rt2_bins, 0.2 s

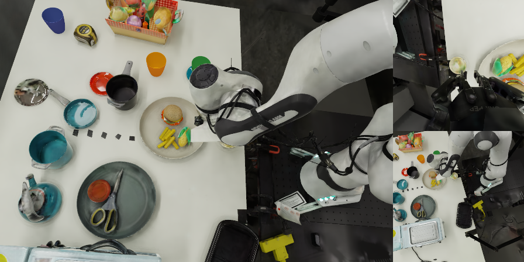R 369 -136 110, -31 -2 -95, 95 0 -31, 36. Camera 548 233 963, -11 -38 -92, -99 -6 15

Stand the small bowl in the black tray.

0 128 128 128 128 128 128 151
